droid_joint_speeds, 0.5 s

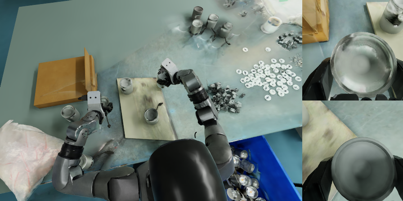R joints -64 -25 13 20 10 70 36, 422 -80 80, 55 44 -71, 62 -78 -1, 62. L joints -30 75 -9 -16 -98 54 29, 329 212 90, 71 -14 -68, -20 -98 0, 62. Camera 30 54 712, 40 -8 -91, -20 -98 0

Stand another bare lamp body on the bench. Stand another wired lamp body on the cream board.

[0.27, -0.43, -0.29, -0.04, 0.02, -0.04, 0.10, 0.74, -0.89, -0.80, -0.57, 0.29, 0.40, 0.45, -0.22, 0.74]
